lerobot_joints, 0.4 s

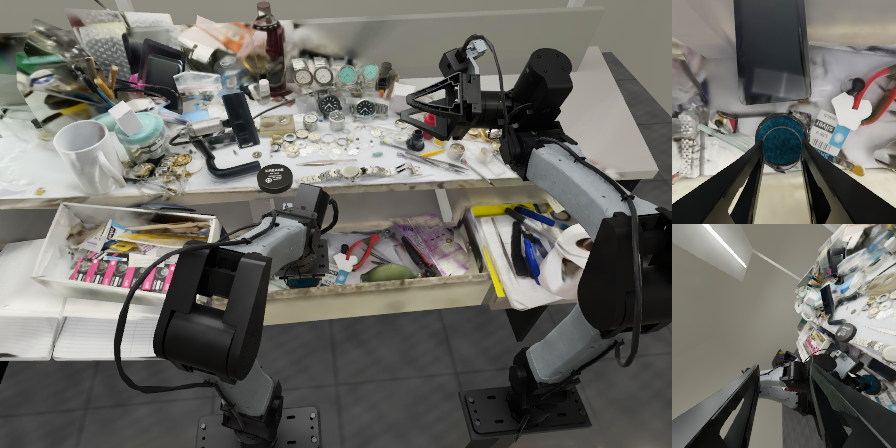R joints 2 86 71 29 -82 75, 343 -50 393, 10 99 3, 48 -2 -88, 55. L joints -21 85 47 -32 -7 -19, 298 140 49, 37 0 -93, -1 -100 0, 41. Camera -221 122 812, 63 -6 -77, -9 -100 0
{"right_j1.pos": 2.2, "right_j2.pos": 86.0, "right_j3.pos": 70.7, "right_j4.pos": 29.4, "right_j5.pos": -81.6, "right_j6.pos": 75.3, "right_grip.pos": 56, "left_j1.pos": -20.8, "left_j2.pos": 84.6, "left_j3.pos": 47.3, "left_j4.pos": -32.2, "left_j5.pos": -7.5, "left_j6.pos": -18.8, "left_grip.pos": 41}

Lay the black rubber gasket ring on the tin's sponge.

{"right_j1.pos": 2.2, "right_j2.pos": 86.0, "right_j3.pos": 70.7, "right_j4.pos": 29.4, "right_j5.pos": -81.6, "right_j6.pos": 75.3, "right_grip.pos": 55, "left_j1.pos": -20.5, "left_j2.pos": 84.5, "left_j3.pos": 45.6, "left_j4.pos": -30.3, "left_j5.pos": -7.3, "left_j6.pos": -18.5, "left_grip.pos": 40}
